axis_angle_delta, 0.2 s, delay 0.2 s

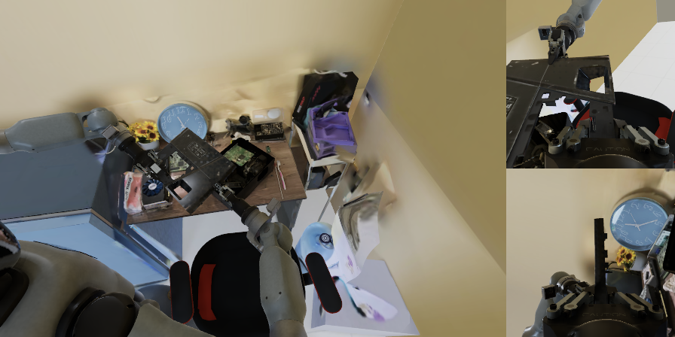R 443 -223 266, 50 87 -1, 20 -13 -97, 15. L 436 -38 232, -29 -81 -51, -83 48 -28, 32. Camera 42 -468 952, 58 14 -80, 24 -97 0

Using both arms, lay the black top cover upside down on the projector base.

right position: 0.3 -1.1 3.8; rotation: -0.35 -0.93 0.08 17.0; gripper: 0.0
left position: 1.0 -1.7 1.8; rotation: -0.37 -0.93 0.08 17.3; gripper: 0.0
